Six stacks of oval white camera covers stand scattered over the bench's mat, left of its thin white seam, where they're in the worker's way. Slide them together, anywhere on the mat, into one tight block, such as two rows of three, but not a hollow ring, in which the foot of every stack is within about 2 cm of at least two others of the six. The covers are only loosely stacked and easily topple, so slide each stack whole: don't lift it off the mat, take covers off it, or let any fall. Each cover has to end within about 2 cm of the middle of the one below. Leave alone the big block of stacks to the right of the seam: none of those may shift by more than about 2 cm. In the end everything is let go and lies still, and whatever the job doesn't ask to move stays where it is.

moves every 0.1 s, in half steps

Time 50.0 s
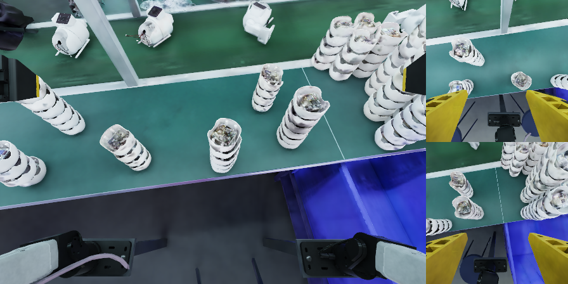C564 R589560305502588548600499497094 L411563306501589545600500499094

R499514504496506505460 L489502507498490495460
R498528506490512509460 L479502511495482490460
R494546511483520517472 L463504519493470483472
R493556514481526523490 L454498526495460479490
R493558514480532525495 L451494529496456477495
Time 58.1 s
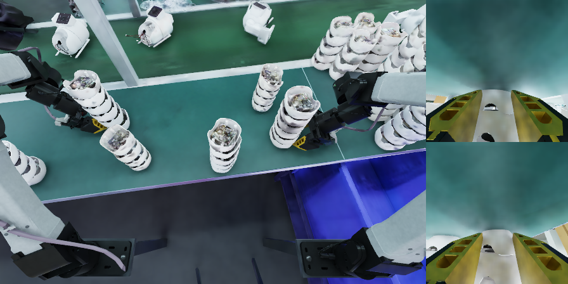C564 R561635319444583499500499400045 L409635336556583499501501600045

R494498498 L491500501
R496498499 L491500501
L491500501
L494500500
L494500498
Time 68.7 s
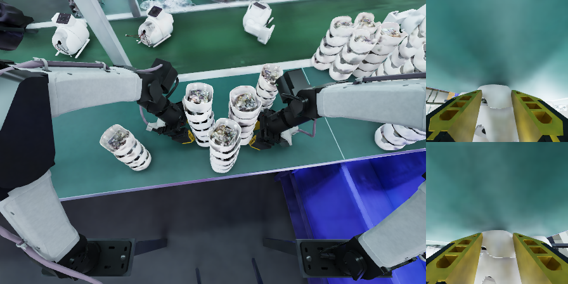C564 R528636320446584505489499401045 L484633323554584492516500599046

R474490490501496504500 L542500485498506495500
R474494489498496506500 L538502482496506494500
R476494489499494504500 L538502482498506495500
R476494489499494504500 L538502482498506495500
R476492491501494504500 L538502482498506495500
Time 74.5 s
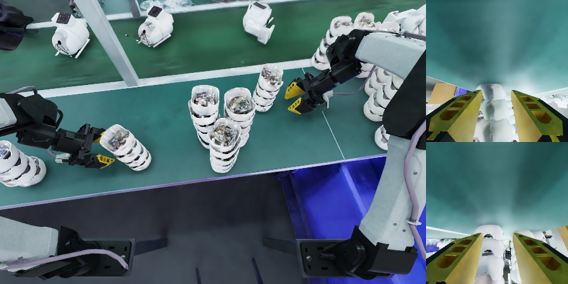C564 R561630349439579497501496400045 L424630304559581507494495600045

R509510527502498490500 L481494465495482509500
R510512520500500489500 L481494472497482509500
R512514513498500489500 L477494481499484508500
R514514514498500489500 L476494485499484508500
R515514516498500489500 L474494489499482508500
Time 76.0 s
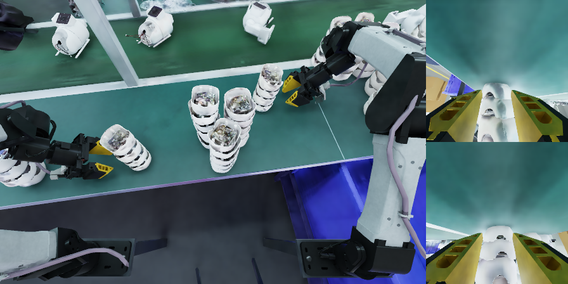C564 R561630356442581497503498400045 L423630298557582512478501598045

R508504501 L492502497
R504502499 L496502499
hold
hold
hold
R487492500506500502500 L519514500498504499500
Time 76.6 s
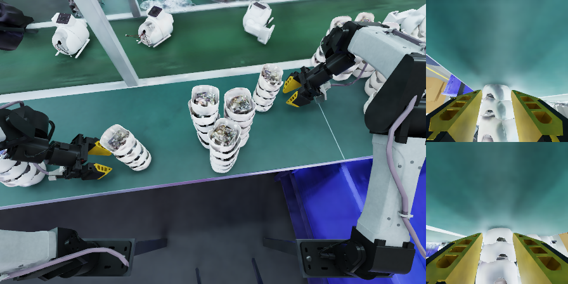C564 R561631356444583497502498400045 L422630298555582512478501597045

R474484497509500503500 L538526501494506498500
R453488489505500504500 L554526505494504498500
R435478487504500506500 L566520507494500498500
R434464493506500506500 L559512507493496495500
R441460491504500506500 L552504504491494495500
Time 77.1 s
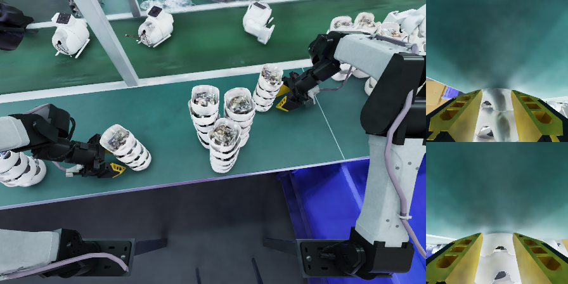C564 R553635355444583497503498400045 L431634300554583512482498598045

R455468496504500506500 L544498514495498496500
R460476498502498505500 L541496521495502496500
R456482493500494506500 L550498520495508496500
R447490487498492506500 L559498524497514497500
R428488487500488506500 L577500524496518499500
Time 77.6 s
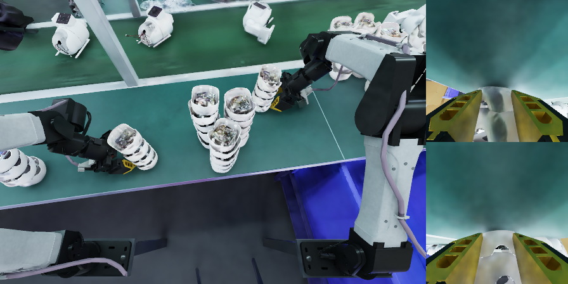C564 R547635354444583495504497400045 L439634303555583508487499599045

R411488487502484507500 L585502522496520499500
R401488481500482506500 L594502517496518501500
R399490478500482506500 L595504515496516501500
R403496475500478506500 L597504510494512500500
R405500474500476506500 L595504507494510500500
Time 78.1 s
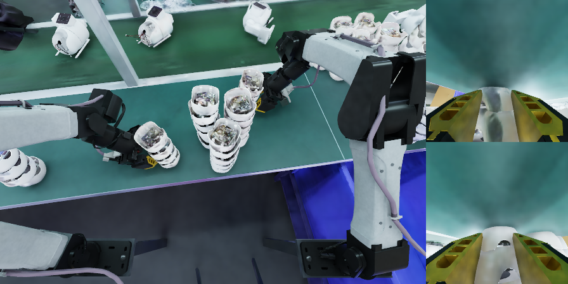C564 R531634351445583490516499401045 L457634305554584502501497600045

R430502481500480506500 L568504506494506500500
R435502479498480506500 L563502504492502499500
R442498479498480506500 L561502503494502498500
R439498480500480506500 L567500503494504498500
R449500482502482507500 L551502501494502498500
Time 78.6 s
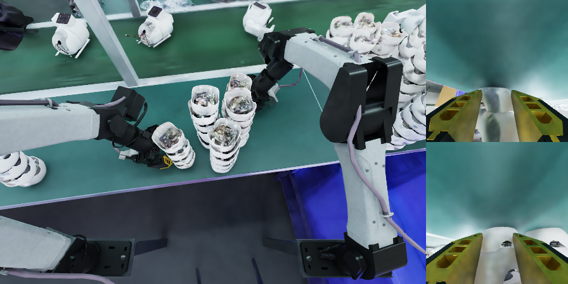C564 R521634349447583484526498403045 L467634305554584499505498600045

R454500481500484506500 L544500503
R460502481500484506500 L544500503
R463502480500486506500 L545500504497502497500
R463502480500486506500 L542500502
R463502480498486506500 L537500503
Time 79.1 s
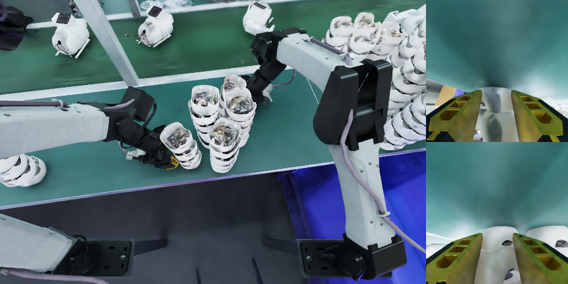C564 R516634347448583481531498405045 L472634304554584498505499600045

R466502481498486506500 L535500502
R466504481499488504500 L536498500495502496500
R466504481499488504500 L535496498496502494500
R468504482497488503500 L533494497496502494500
R472506483499490504500 L529496498496502494500
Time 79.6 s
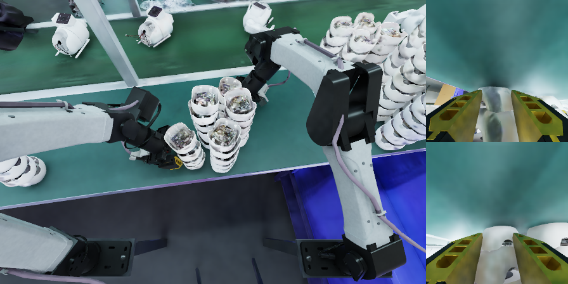C564 R513634346449583479535497406045 L474634304554584498505499600045

R477506487499492504500 L526496499496502494500
R481504487499492504500 L524496498496502494500
R483504488499494504500 L524496498498504495500
R483504489499494504500 L524496498498504495500
R483504488499494504500 L524496498498504495500
